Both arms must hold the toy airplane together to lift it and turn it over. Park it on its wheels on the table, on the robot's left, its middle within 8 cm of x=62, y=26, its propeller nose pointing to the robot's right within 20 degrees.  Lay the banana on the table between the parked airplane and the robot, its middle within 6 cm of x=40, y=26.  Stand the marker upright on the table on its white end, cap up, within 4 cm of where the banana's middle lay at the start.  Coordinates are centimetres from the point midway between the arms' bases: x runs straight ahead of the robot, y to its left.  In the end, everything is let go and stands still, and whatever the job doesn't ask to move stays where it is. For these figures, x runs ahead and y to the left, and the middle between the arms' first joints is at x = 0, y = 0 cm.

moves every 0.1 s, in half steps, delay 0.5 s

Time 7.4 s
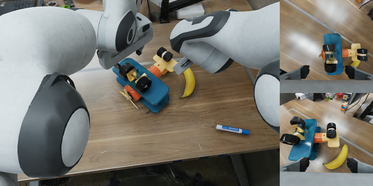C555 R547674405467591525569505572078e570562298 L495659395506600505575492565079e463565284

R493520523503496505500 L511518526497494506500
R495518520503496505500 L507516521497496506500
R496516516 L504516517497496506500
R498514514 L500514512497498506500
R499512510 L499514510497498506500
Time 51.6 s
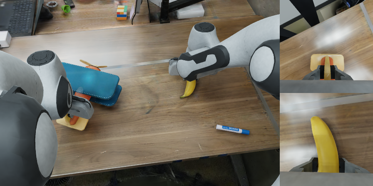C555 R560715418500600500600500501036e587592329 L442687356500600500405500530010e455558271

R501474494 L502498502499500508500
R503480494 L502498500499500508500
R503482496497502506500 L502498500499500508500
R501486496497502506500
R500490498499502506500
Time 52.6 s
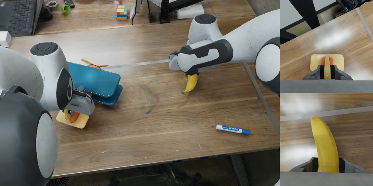C555 R560706418502600500600498502036e586587325 L443685357498600494405500531010e456558271

L496500499
hold
hold
hold
R491496491 L494500503500504498500
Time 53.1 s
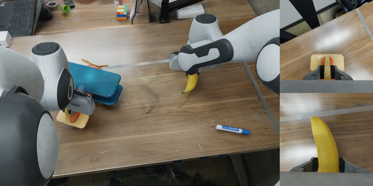C555 R560706417501600500600499501036e587586325 L443684357498600494405500530010e456558271

R485494480500502500500 L487500506500510498500
R472484458500506500500 L470500512500520498500
R462476438502510500500 L457500518500530498500
R466476443502510498500 L459500520502530498500
R461472434503512496500 L460502525502530498500
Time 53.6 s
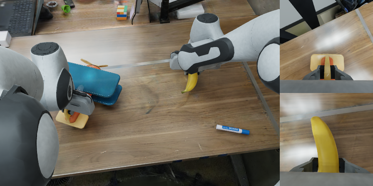C555 R560705417500600499600500501036e587585325 L442684357498600494405500530010e456558271

R457472429503514496500 L462502527502532500500
R452470423503516496500 L462502529502534500500
R462476438503514496500 L470504524500528498500
R463474436503514496500 L470504526500528498500
R461472436502514498500 L470504528500528498500
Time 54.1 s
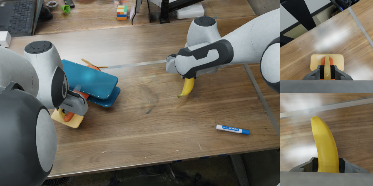C555 R555703409499600499600501500036e585581321 L437684358497600494408500540010e455558272

R454470427502516498500 L465504531500532498500
R462476442502514498500 L472504524500526498500
R460474440502514498500 L474504527500528498500
R458472438504514499500 L473504531500528498500
R453468431504516499500 L471504534500532498500
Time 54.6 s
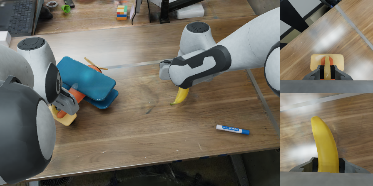C555 R547698397499600499600501495036e582573314 L431684362496600494416499554010e454560275

R461474444504514499500 L476504529500526498500
R458470442504514499500 L477504531501528496500
R456470439504514499500 L477504535501530496500
R449468430504516499500 L474504539501534496500
R459472446504512499500 L479504531501526496500
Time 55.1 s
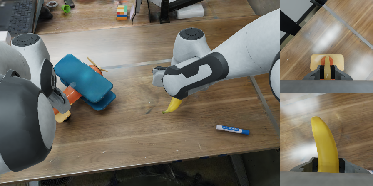C555 R540695384499600498599501489036e579567306 L425684366495600495425499566010e452561278

R451472447504514499500 L481504536501528496500
R445474448504514499500 L481504538501530496500
R433474444504516499500 L478504543501534496500
R419478444504516499500 L477504547501536496500
R410480449504516499500 L481504550501536496500
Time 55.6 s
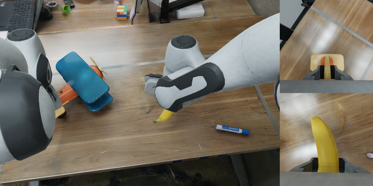C555 R533691372499600498599500484036e575562297 L421684371494600496436499577010e451563282

R408482453504516501500 L483504552501536496500
R431486470502514500500 L490506539501528496500
R431488476502514500500 L492506539501526496500
R426490479502514500500 L492506539501528496500
R411490475502514500500 L490504543501530496500
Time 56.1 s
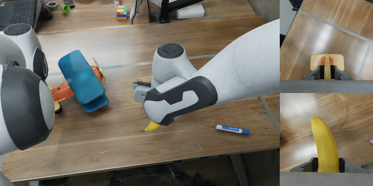C555 R522687361500600498597500478036e572559290 L416684377493600497450499586010e449566285

R420490483502512498500 L491504537501526496500
R413492484502512498500 L494504529501522496500
R409496485500512498500 L496504526501518496500
R399500484500512498500 L499504522501516496500
R414504492501510496500 L501504518501514496500
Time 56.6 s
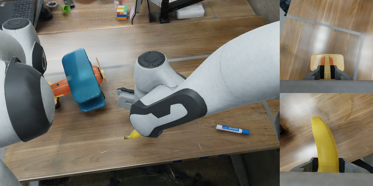C555 R510686353500600499596500472036e568558288 L414684383493600498464500593010e448569289

R410508491499510496500 L498512514501512492500
R406510491499512496500 L495518509504510488500
R397510487499512496500e456530540 L493526505504508484500
R412510494500510498500e460526537 L495524505504506484500
R410510491501510496500 L501520506504506484500
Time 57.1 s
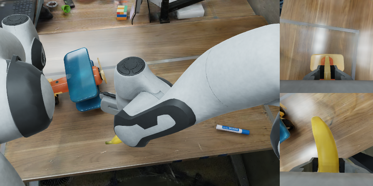C555 R497684346498600500594502466036e565558287 L412684387492600498472500596010e446571292

R410512491501512496500 L507514509506506489500
R402512490501512494500 L509510509506506489500
R417514498503510494500 L511508510505504491500
R413524500503510494500 L511508510505504491500
R409532503503512494500 L509506509505504493500
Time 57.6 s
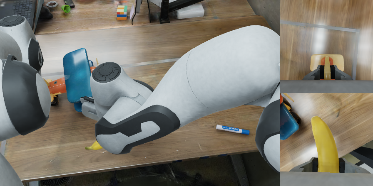C555 R483683341498600499592502461036e560561289 L410686388495600498474501597010e444572293

R403538502503514494500 L507504507505504495500
R398552504503514494500 L503504506503502496540
R398564508503514494500 L499504504502500498540
R401574514503514494500 L498502502500500500529
R408588519503514494500 L498498500500500500507
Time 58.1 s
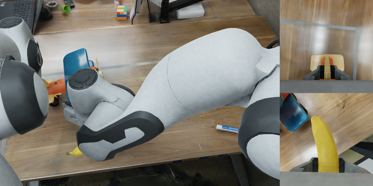C555 R469683336498600499590501457036e555564292 L410687388498600498475501597010e443573293

R416596523505512495500e406588533 L498496500
R426594522505512495500e412582522 L498494500
R438598522507510495500 L500496498
R443600516506508499500 L501496496
R455592516506508499500 L501484496
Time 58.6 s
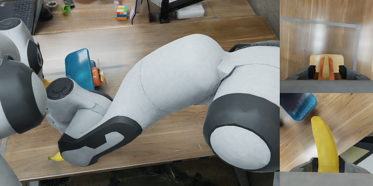C555 R455690332498600498587501451036e545571298 L411688389500600500477500597051e443574294

R467584518506506499500e443562504 L501472496
R475564519506506499500e450548495 L497442494
R475544517506504499500 L495416489
R474528511506502501500 L496416485
R475516509 L489406476
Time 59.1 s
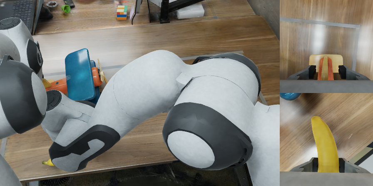C555 R446705333500600497585499447036e534582301 L411688389500600500477500597050e443573293

R478514511 L484404468
R480516511e474516484 L479404465
R482516512e472516482 L482424467
R483516508504500499529 L480434467
R486512502502500498529 L482446467
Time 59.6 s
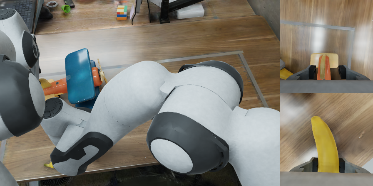C555 R445713334500600498584499446036e529587302 L410679391500600501477499597050e443571291

R490510501500500500518 L482452467
R497506504 L482456469
R503500505 L484460469
R506498503 L488466474
R504496501e496494487 L491468475
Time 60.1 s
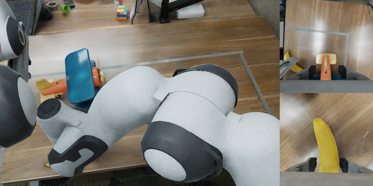C555 R443714335500600500584500445057e527588300 L406665388501600501477499597050e443566284

R502496498e496494485 L491470477
R502494498 L491472477
R501494496 L489470474
R501492494 L491474475
R502492498 L493478477
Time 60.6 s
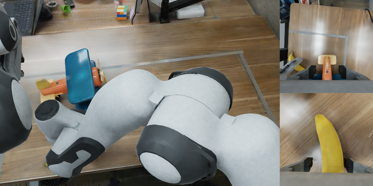C555 R442715335500600500583500445064e525590299 L404660386501600501477499597050e443564281

R504494501 L497482479
R506494501 L499486480
R506496499 L499488482
R506498497 L499488482
R507500495 L498488484
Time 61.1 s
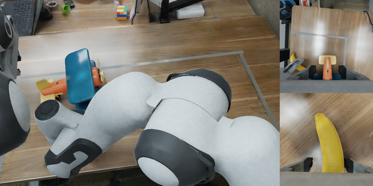C555 R442716335500600500584500445064e524590298 L402657385501600501477499597050e444564280

R505500495 L500490486
R503500496 L502496488
L503502492
L503506494
L502504498
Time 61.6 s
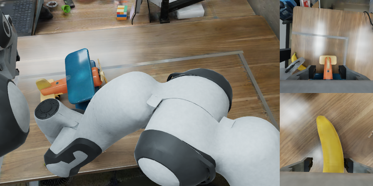C555 R442715336500600500584500445064e524589298 L402656384501600501476500597050e444563279

hold
hold
hold
hold
hold
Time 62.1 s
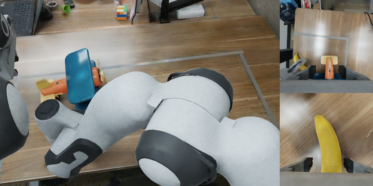C555 R443715335500600500584500445064e524589297 L402655382501600500477501597050e444562278

hold
hold
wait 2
R502488500
R506476499
R520454499500496500500
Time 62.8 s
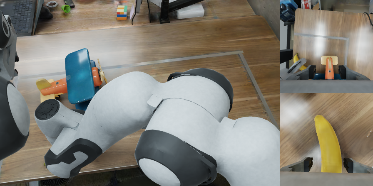C555 R443715335500600500584500445064e524589297 L402655382500600500477500597050e444562278

R537434497500492500500
R569424500500484500496
R597422502498476500500
R613438504498470500494
R617456502498468502500
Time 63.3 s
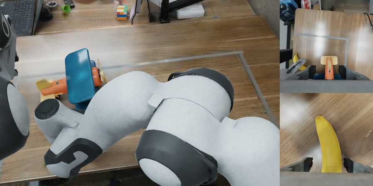C555 R443713335500600500584500445064e525587297 L402655382500600500477500597050e444562278

R613470500497466504500
R577484495497476504500
R573488496499476504496
R573486496499472504500
R585484500499468504500
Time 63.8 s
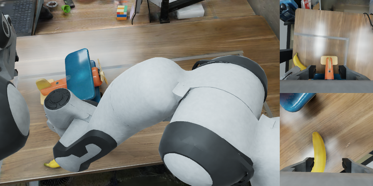C555 R454702337500600501590501456057e534577295 L402655382500600500477500597050e444562278

R567484499499476504500
R570480502501476506500
R574480502501474506500
R585480502501468508500
R565482499501476506500
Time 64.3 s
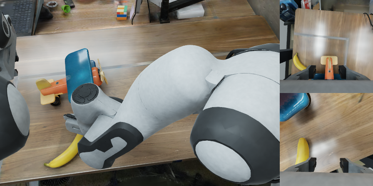C555 R471699338498600501596502473050e544569294 L402655382500600500477500597050e444562278

R568480502501476506500
R573480500501474506500
R583478502501468508500
R564482501503476506500
R568482504503476506500
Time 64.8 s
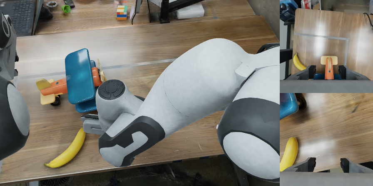C555 R485697340495600500599505490051e553564292 L402655382500600500477500597050e444562278

R570480502505474507500
R578480503505468509500
R560482502505476507500
R564482503505476505500
R568480504505474507500
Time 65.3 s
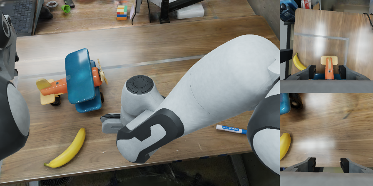C555 R499695341491600499599509506051e561560289 L402655382500600500477500597050e444562278

R576480505507468509500
R588482508509466509500
R592484509509466509500
R588488508509466509500
R584492508509466509500
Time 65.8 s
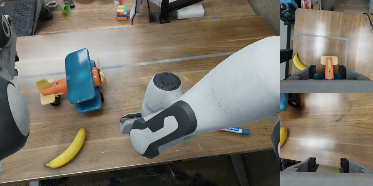C555 R513693343486599499597514521051e566557284 L402655382500600500477500597050e444562278

R584496508509466509500
R582498507509466511500
R583498510509466511500
R581498509508466513500
R579498511508468513500
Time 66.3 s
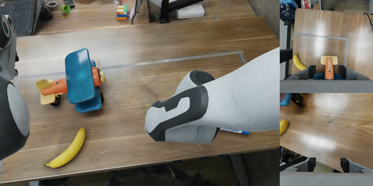C555 R531692345479598500589519541051e570555278 L402655382500600500477500597050e444562278

R577498511510468514500
R579498513510466514500
R575498513510466514500
R577500513512468516500
R577500515512468516500
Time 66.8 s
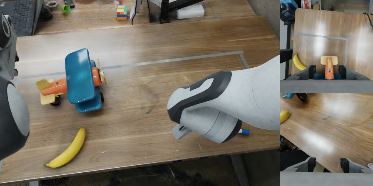C555 R549693346474596503578519560051e573554277 L402655382500600500477500597050e444562278

R576500519512468516500
R576502523514468514500
R577504527516468514500
R577506529516468512500
R580510532514468512500
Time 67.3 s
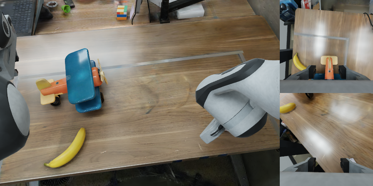C555 R567694347467594505563518575051e578554278 L402655382500600500477500597050e444562278

R582516532514468512500
R578520531512470512500
R559520528507476509500
R551520527505476509500
R541518524505478507500
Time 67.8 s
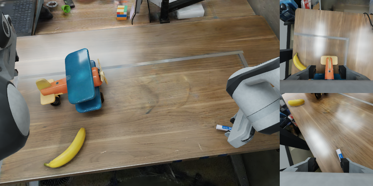C555 R584694348461592509547511587051e583554279 L402655382500600500477500597050e444562278

R539516522503478506500
R538514519503480506500
R534514519501482506500
R528514516499484506500
R524514516499484504500
